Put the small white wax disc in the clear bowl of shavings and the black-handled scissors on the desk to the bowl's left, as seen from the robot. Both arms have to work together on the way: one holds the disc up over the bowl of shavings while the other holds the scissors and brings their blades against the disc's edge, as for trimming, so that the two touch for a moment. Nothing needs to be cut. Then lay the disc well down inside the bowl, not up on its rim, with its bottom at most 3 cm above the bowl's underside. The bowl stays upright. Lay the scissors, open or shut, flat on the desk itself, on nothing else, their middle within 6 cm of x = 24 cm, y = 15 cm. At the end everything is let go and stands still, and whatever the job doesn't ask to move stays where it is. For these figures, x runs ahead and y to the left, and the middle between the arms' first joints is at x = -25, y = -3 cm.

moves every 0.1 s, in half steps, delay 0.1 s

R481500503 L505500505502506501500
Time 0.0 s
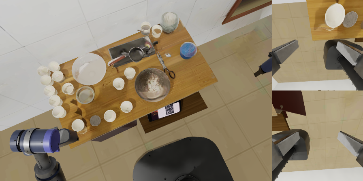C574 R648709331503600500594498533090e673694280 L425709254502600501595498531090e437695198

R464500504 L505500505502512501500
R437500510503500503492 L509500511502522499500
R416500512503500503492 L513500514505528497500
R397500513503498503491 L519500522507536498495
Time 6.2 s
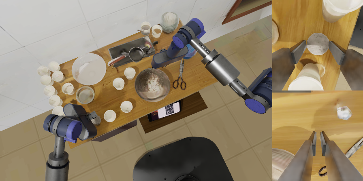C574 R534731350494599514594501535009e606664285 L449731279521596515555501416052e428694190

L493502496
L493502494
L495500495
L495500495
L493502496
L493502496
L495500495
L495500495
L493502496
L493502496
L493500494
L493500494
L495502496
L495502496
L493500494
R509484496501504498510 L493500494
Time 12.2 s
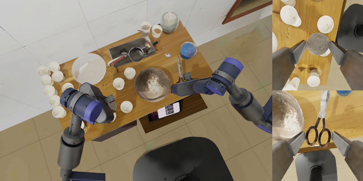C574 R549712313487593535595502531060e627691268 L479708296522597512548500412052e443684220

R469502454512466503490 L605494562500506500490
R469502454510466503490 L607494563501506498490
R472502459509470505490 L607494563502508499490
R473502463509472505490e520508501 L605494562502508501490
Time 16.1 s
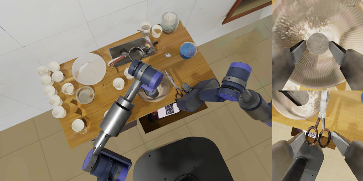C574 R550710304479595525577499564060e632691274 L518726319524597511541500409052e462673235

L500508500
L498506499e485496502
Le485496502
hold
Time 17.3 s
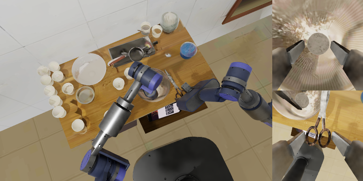C574 R550710304479595525577500564060e632691274 L517727319523597511540500408060e461673236

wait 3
L499480498
L497462497
L491434493
L484412489500498500500
L465418478500490500500
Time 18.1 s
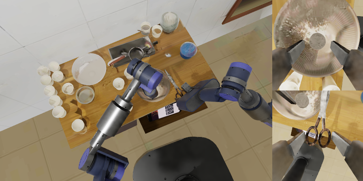C574 R550710304479595525577500564060e632691274 L515713317523597511541501409060e458672236

L449434467499484502500
R483500493 L423464448497474503506
R466500487498500499490 L406482435495468503506
R438498477496498499490 L397496430495464505506
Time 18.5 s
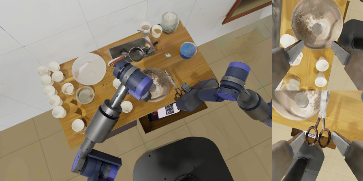C574 R545711303480595524577500563060e627689273 L498705306519597513559499419067e450675231

R419498469 L395496430495464505500
R403496461497500497490 L395496428495464503505
R392496456 L395496428495464503500
R386496454497498497490 L395496428495464505506
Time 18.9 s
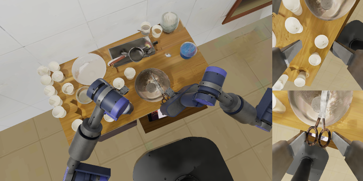C574 R528711296482596522578500563060e615682270 L479704293514598514576498436073e441682222

R388498455495498496490e416436489 L395496430495462505505
R403506459e434444492 L395496430495462503506
R418512467 L397496428495464503500
R444516476 L397494428495464505505
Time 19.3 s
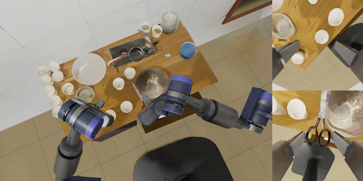C574 R508713288484597520577500563060e601672267 L457702279508599513591498459082e433686211

R463512484 L397494428493464504500
R483506493 L407496437495468503505
R494500498e498492514 L420496445497472503500
Re501492519 L443496459498480501500
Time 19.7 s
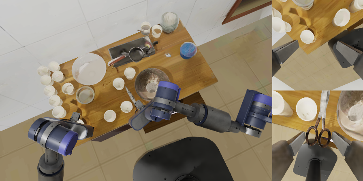C574 R503714285483597519577500564060e597669265 L437701266502599511598500482089e426688202

L462498473498486501500
L483500487498494501500
L497500497
hold
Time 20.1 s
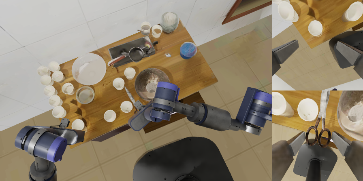C574 R503714286483597520577500564060e597669266 L432701262501600509599500488089e424689199

hold
R503518503501504498490
R505534505501508498490
R501548502
R498558501
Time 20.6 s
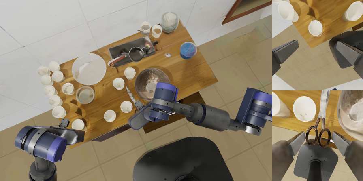C574 R503720287484597521579500561060e598670266 L432701262501600509599500488089e424689199

R493552502
R491542504
R494526500e502498509
R498516499e503498513
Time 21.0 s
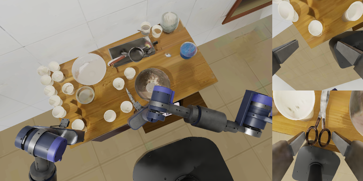C574 R502729287485597520579499561060e599671265 L432701262501600509599500488089e424689199

R499510502
R500508500
hold
hold
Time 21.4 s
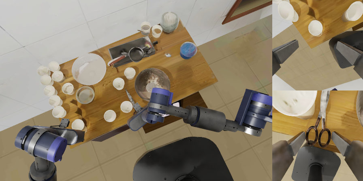C574 R501731287485597521579499561060e599671265 L432701262501600509599500488089e424689199

hold
hold
R500500500500500500514
R500500500500500500508
hold
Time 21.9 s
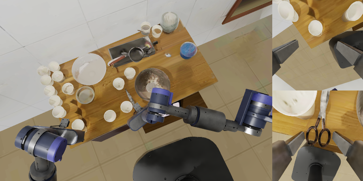C574 R501731287485597521579499561069e599671265 L432701262501600509599500488089e424689199

hold
hold
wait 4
R503484497
R508466494
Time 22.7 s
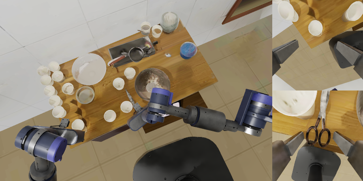C574 R502729286485597521579499561068e599671266 L432701262501600509599500488089e424689199

R514442487
R517424484
R527412485500500500505
R537406485500500500505
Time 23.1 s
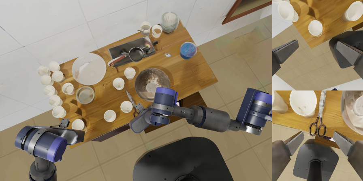C574 R507712283485597521579499561072e600671268 L432701262501600509599500488089e424689199

R550424493499500502514
R558444499499500502512
R547466503500500500509
R531478502500500500505e511500522
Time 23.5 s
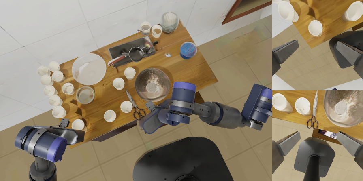C574 R517701283484596521579500561089e602671271 L432701262501600509599500488089e424689199

R515490500e506496516
R506500502
R500500500
hold
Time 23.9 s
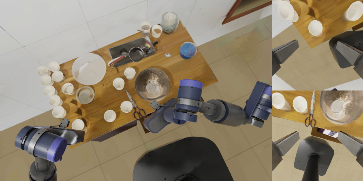C574 R518701283484597520579500561090e603671273 L432701262501600509599500488089e424689199

hold
hold
hold
hold
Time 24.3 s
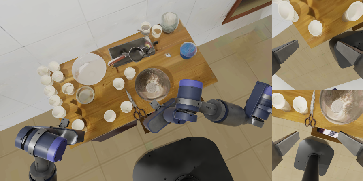C574 R518701283484597520579500561090e603671273 L432701262501600509599500488089e424689199

hold
hold
hold
hold
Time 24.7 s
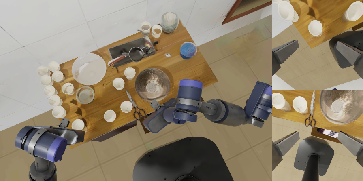C574 R518701283484597520579500561090e603671273 L432701262501600509599500488089e424689199

hold
hold
hold
hold
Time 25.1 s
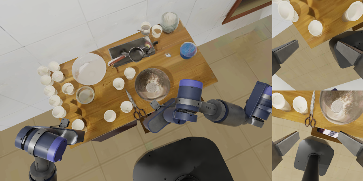C574 R518701283484597520579500561090e603671273 L432701262501600509599500488089e424689199

done
